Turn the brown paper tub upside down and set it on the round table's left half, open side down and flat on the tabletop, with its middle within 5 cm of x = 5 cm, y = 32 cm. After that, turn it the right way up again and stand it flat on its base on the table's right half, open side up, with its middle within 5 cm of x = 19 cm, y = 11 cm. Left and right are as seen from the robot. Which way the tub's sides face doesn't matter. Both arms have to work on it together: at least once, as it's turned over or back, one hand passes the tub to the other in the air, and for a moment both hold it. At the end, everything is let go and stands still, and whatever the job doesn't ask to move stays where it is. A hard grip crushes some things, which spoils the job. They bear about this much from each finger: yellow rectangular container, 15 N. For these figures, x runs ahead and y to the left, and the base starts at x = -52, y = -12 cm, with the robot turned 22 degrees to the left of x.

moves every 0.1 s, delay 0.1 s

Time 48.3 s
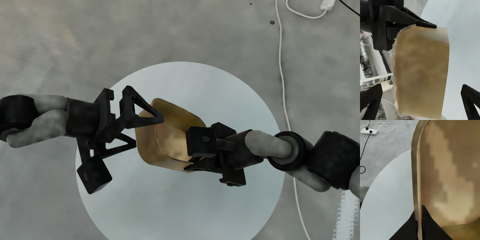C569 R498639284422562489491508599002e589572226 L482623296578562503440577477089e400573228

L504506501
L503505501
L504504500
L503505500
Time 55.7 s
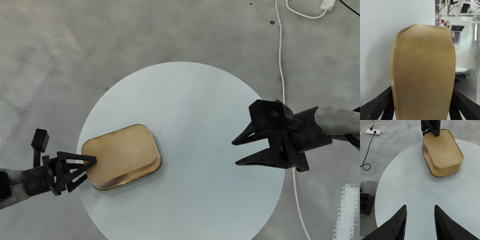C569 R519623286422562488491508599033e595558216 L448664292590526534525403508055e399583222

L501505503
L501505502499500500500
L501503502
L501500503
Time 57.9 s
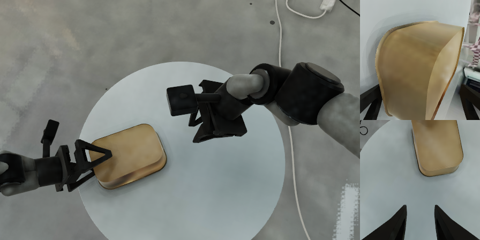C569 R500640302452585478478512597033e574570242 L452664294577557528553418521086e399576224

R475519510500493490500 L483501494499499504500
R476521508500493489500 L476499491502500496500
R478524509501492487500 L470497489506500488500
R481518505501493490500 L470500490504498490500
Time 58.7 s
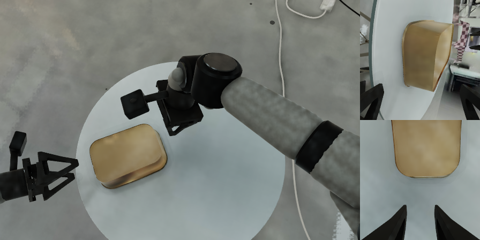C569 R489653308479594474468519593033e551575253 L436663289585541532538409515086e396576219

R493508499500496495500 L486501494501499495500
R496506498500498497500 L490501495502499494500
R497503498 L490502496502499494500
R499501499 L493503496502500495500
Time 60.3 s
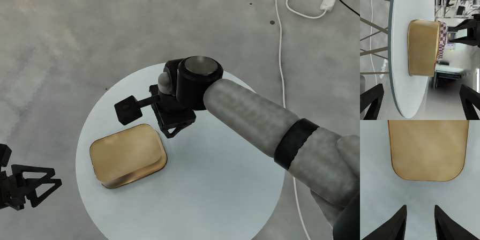C569 R488656308485595473466521592033e546575254 L427664285591523535521403508086e397583219

hold
R501515499 L501503502500501500500
R501530499500502500500 L501508503
R501526496 L501506503500501499500
R495527493 L503507502500501499492
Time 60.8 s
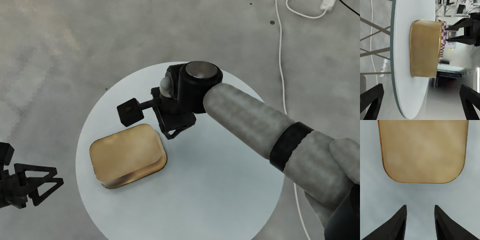C569 R488662308484595473467521592033e544577254 L427666286591523534521403507086e398585221

R491529496501501499500 L505509503500501500492
R480522491 L509508504500501500496
R474511487 L510506504
R472502491 L505504503
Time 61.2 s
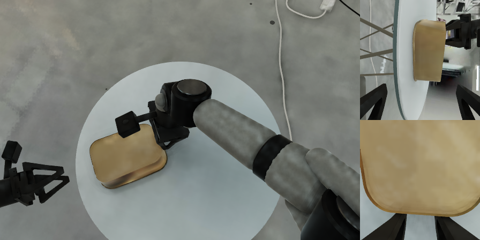C569 R483671305484595473469521593033e540582253 L430668287592521533520402507078e400588223

R472501491 L500503501
R477502491 L497503499
R483504492 L497503499
R487504494 L497503499
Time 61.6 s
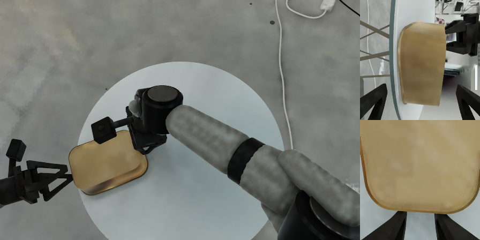C569 R472670302483595473468520593033e534583254 L431668288592521533520402506078e401589223

R493503496 L498502499
R495503496
R495503497
R494504496
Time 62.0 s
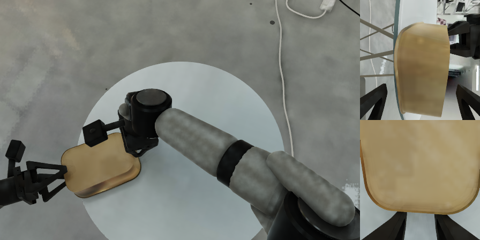C569 R468670301483595473468521593033e531584254 L431669288592522533521402507078e401589223

R495503496
R497503497
R497503498
R496503497
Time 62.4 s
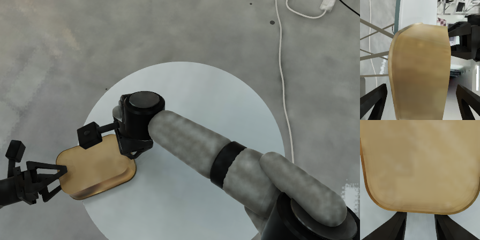C569 R466670300483595473468521593033e530584253 L431669288592522533521402507078e401589223

R496503497
R499503498
R501504499
R502504499
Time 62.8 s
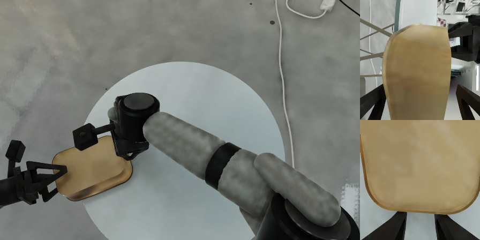C569 R464670299483595473468521592033e529584253 L431669288592522533521402507078e401589223

R502503499
R502503499
R502503500
R501502500
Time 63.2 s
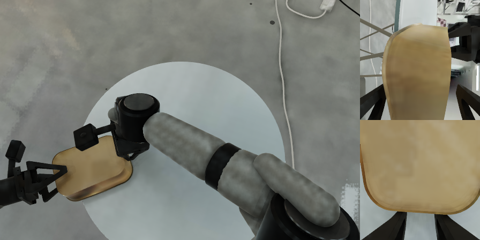C569 R464671299484595473468521593033e528584253 L431669288592522533521402507078e401589223

hold
hold
hold
R511492503 L500500500500501500475
R520484507 L499500500500501500475
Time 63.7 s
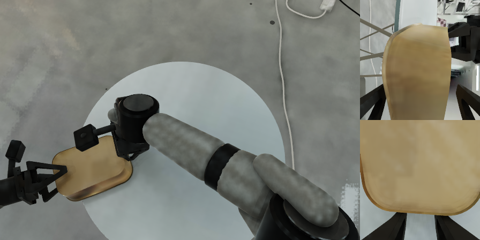C569 R464671299484595474468520592033e529584253 L431669288592522532521402507073e401589223

R524481509 L500499501500500500487
R518489507 L501498501
R511489502
R506486500
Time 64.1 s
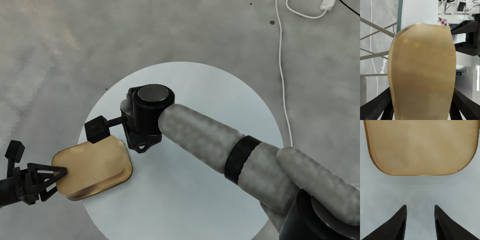C569 R471666303485596475469519593033e535581254 L430670288592522532521403507056e401589223

R504484501
R507487502
R507489501
R505490500
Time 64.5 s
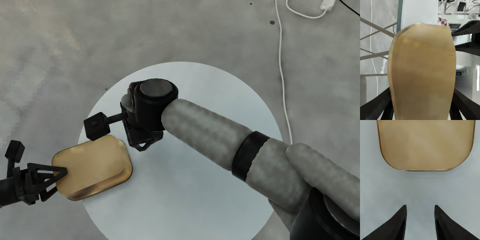C569 R472662303485596475468519593033e537579254 L430670288592522532521403507056e401589223

R504492500
R504492500
R504492500
R503492500
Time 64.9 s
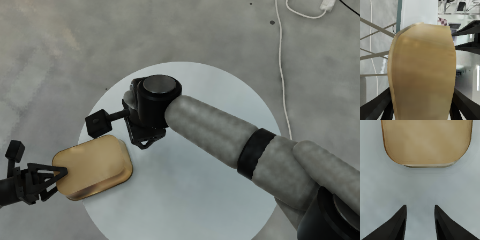C569 R474660303485596475468519593033e538578254 L430670288592522532521403507056e401589223

R502493500
R502495499
R501496499
R501496499
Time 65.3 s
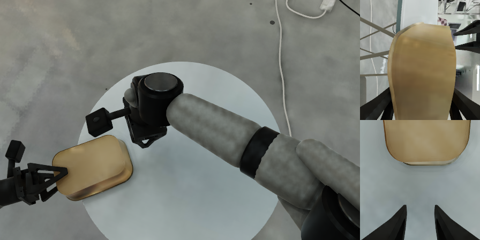C569 R474658303485596475468519593033e539577254 L431670288592522532521403507056e401589223

R501497499
R501497499
R501498499
hold
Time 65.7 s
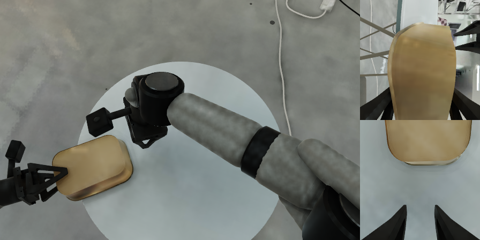C569 R474658303485595474468520593033e539577254 L431670288592522532521403507056e401589223

hold
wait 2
R508493497500501503500 L501485500504502501500
R516487494500502505500 L502470500507504502500
R517491500501503503500 L496475504507502502500
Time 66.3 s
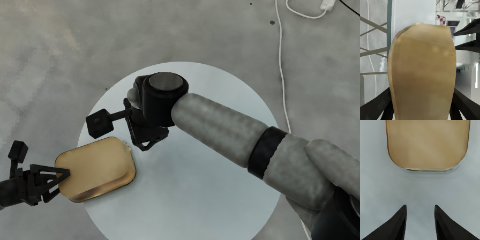C569 R476655300480594472467520592033e544576254 L434665286594520529520402504056e399586222

R519492501501504503500 L492480506511503504500
R518488496501503505500 L498481503515507505500
R522484496501504506500 L503480500517509505500
R525483499501505506500 L501478502518509504500
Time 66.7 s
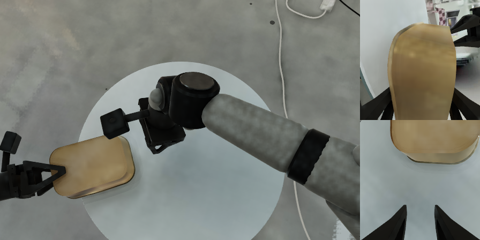C569 R482651298475593472469520593033e554574252 L434658287594521526525404487056e396580219

R525483499501505507500 L502479502518509504500
R524484498502504507500 L503481501518508505500
R523484497502504507500 L505481501518509504500
R523485496501505507500 L505482501517509505500
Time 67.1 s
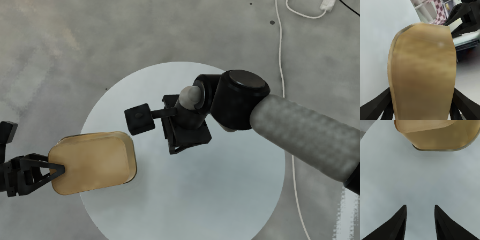C569 R491644296465590474472517595033e566570246 L436651288596520519527412461056e394575217

R523484497501505508500 L506483502517509505500
R523484497501505508500 L507483502518509505500
R523486495501505508500 L507485502518508504500
R522486495501505509500 L507485502518509504500
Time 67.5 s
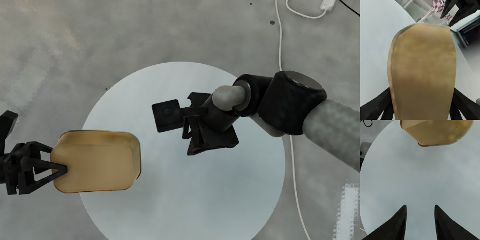C569 R501636293453585476477514596033e578566238 L440643289597522512524428435056e393572215

R522486496500505509500 L508487502517509505500
R522487496500506509500 L509486503518509505500
R520487496501506509500 L510486504518509504500
R519488496501505509500 L510487503518508504500
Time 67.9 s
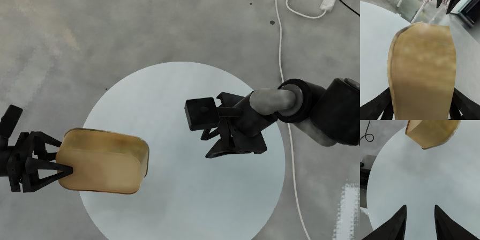C569 R508631290442579479480512597033e586563231 L445640288597525505518445419056e393570215

R518489497501505508500 L511488504518508505500
R517489497501506508500 L511487505519508505500
R515489497500505509500 L511487507519508504500
R516490498500505509500 L512488506518509504500
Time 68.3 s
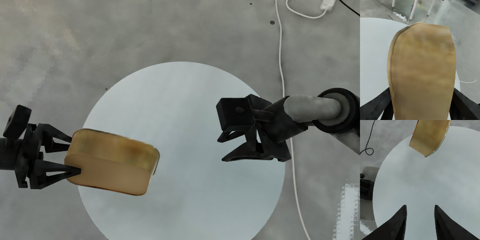C569 R514626288432571482485510598033e591560223 L450636289595530499510467406056e393569215

R514492498500506509500 L513489506518509505500
R513493498500506508500 L517488506519509504500
R508496500501503505500 L518488506519509503500
R503499502 L517490506519509503500
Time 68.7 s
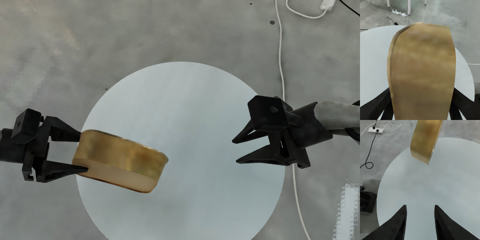C569 R520622287423562486490510599033e594558217 L455633290592538495498494400056e393569216

R499500502 L516490507519509503500
R499500502 L517490506519509503500
R499500502 L517490506519509503500
R499500502 L518490506518509503500
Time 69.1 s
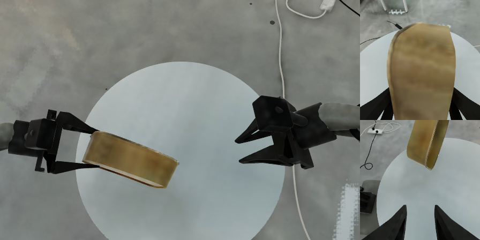C569 R520622287423562486490509599033e595558217 L460631291590544494486515402056e394570218

R499500502 L518490506518509503500
L518490506519509503500
L517491506519509503500
L517492505518510503500
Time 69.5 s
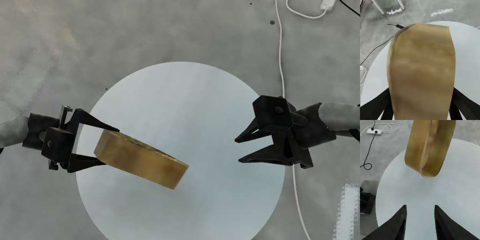C569 R520622287422562487490509599033e595558217 L467629292586552495471539413056e395571220

L517491505518510503500
L518491505519509503500
L517492505519509503500
L517492505518510503500
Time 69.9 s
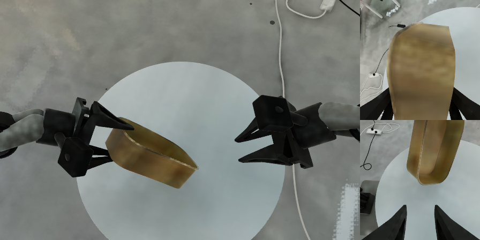C569 R520622287422562487491509599033e595558217 L473628293582557497459555427056e396572222

L517492505518510503500
L517492504518509502500
L511493503511506501500
L508495502509505501500
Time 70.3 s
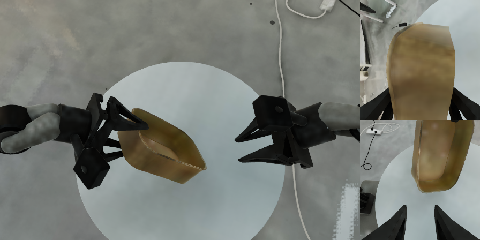C569 R520622287422562487491509599033e595558217 L479626295579562500447567448056e398574224

L508496502511506502500
L510494502512506501500
L508495502507504500500
L506496501506504500500
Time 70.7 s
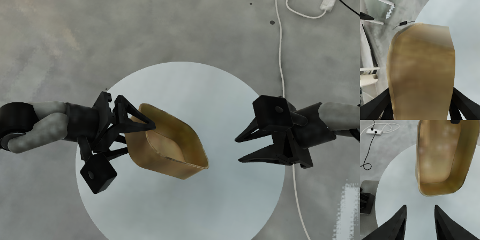C569 R520622287422562487491509599033e595558217 L481625295577564503443571460056e398574225

L505498502507504501500
L507497502508504501500
L508496501508505501500
L507496501507505500500
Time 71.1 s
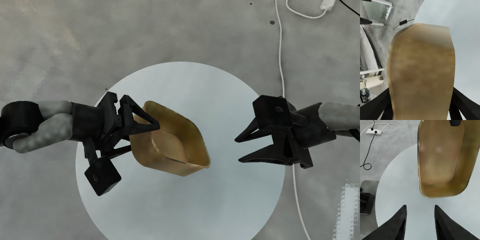C569 R520622287422562487491509599033e595558217 L482625296575566505439573469056e399575226

L504496501504503499500
L503498500
L502498500
L501498500
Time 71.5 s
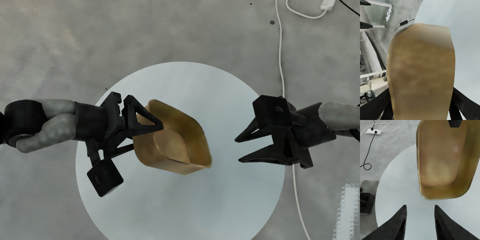C569 R520622287422562487491509599033e595558217 L483625296575566506438574474056e399576226

L501497500
L501498500
L501498501
hold
hold
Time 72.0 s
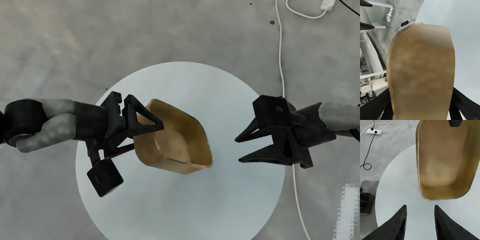C569 R520622287422562487491509599033e595558217 L484624296576565506438574475056e399576226

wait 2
R488508498
R476516496
R467521491500499500500
R476516490
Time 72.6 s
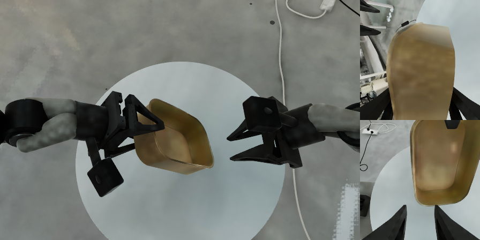C569 R515625288422561490492507599033e594560218 L484624296576565506438574475056e399576227

R480516493
R479517496501500500500
R477518494
R481516492
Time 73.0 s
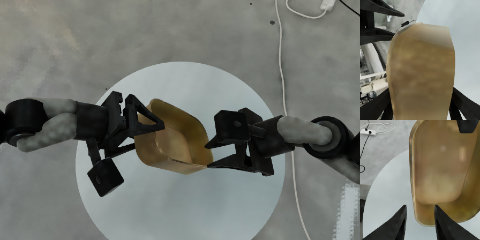C569 R506631286421561490492506600033e592565222 L484624296576565506438574475056e399576227

R486512495
R489510496
R490510496
R492509496
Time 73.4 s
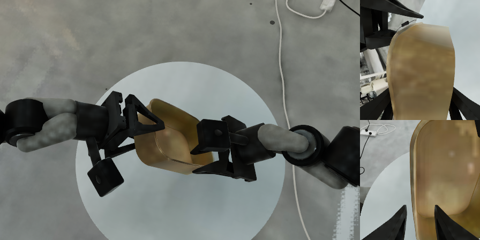C569 R500634285421560490491505599033e591569224 L484624296576565506438574475056e399576227

R494508496
R496508497
R496508497
R496507497
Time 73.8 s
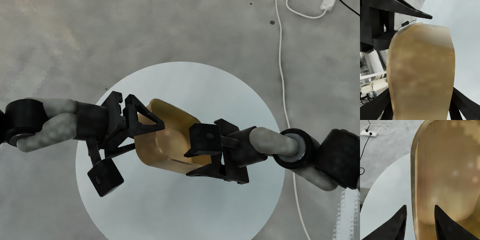C569 R498636284421560489491505599033e590570225 L484624296576565506438574475056e399576227

R495507497
R497507497
R499506497499500499472
R500504498499500499472
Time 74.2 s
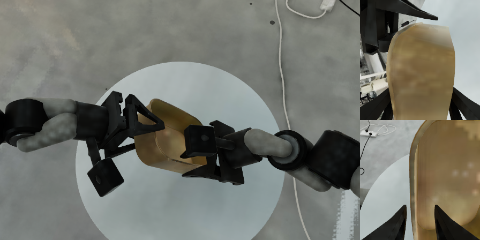C569 R496637284421560489491506599026e589572226 L484624296576565506438574475056e399576227

R500504498499500499486
R500503498
R501503498
R501503498
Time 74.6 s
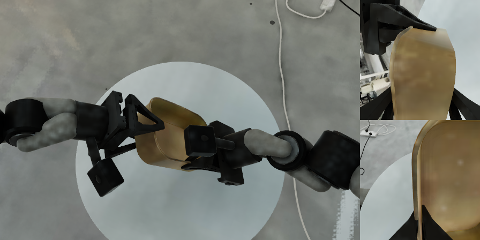C569 R496637284421560489491506599002e589572226 L484624296576565506438574475055e399576227

R501503498
R501502499
hold
hold
L500500500500499500525
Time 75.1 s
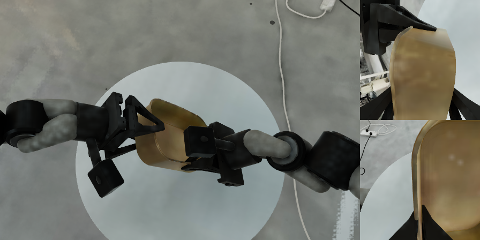C569 R496638283421560489491506599002e589572226 L484625296576565505438574475055e399577227

L500500500500499500525
R499498500 L500500500500500500514
R499497501
R499498501
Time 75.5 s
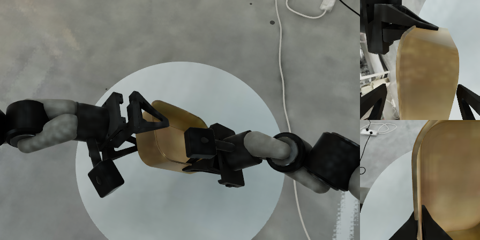C569 R497639283422561489491507599002e589572226 L484624296576565505438575475079e399576226

R499498500
hold
L488491499
L477480498
L474479499
R506502503501500495500 L473478500
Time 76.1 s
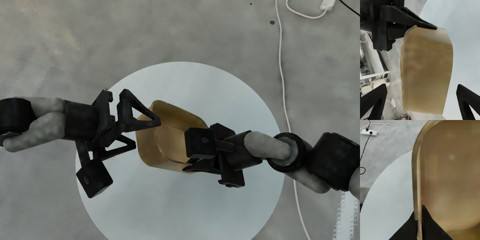C569 R497639283422561489491507599002e589571226 L480620295576564505439575475079e398573225

R512506507503501490500 L473478497
R514506509504501488500 L468476499
R509503506503501492500 L477484501
R512505508504501490500 L489495500
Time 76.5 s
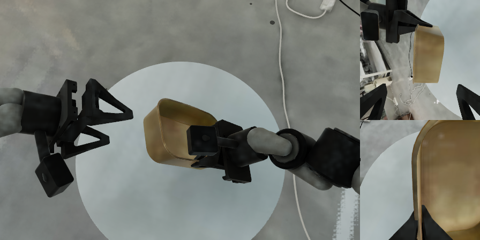C569 R501641286429570492494505600002e589569226 L471611295577564506439576475079e395566222

R519510511505501484500 L497500498
R525512514506502481500 L499501498
R524511516506502482500 L499502498
R525514516506502482500 L499502498
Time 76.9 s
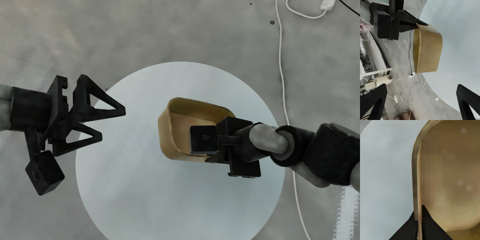C569 R511646290449586499497500600002e587566228 L469610295577564507439575476079e395564221

R525516516506502482500 L499502498
R523517514506502482500 L499501499
R521517514506502482500
R518518513505502482500
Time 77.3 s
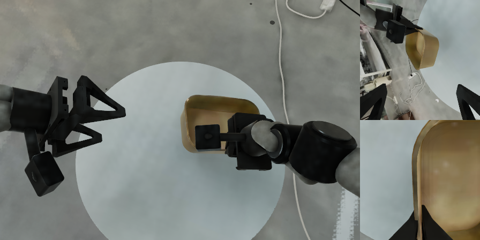C569 R521653295470595506499494600002e584565231 L469610295576564506439575476079e395564221

R516519513506502482500
R511520510505501485500
R507519506504500488500
R506516506503500491500
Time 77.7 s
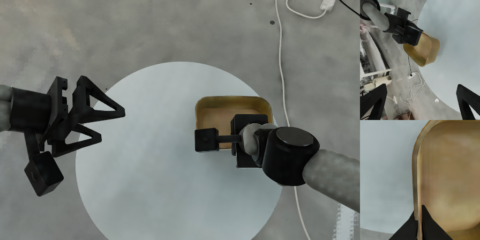C569 R528662299496599513500487599002e579568236 L469610295576564506439575476079e395564221

R502510504502500495500
R500509502
R500510500
R501512499
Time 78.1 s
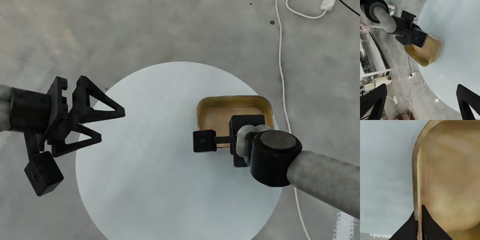C569 R529665301500599515499485599002e577570238 L469610295576564506439575476079e395564221

R501510500
R499507500
R499506500
R498506501
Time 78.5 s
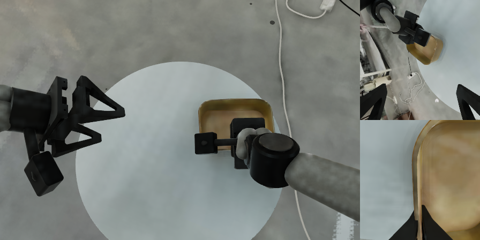C569 R530668300500599515500485599002e576572239 L469610295576564506439575476079e395564221

R499507501
R498505501
R499503501
hold
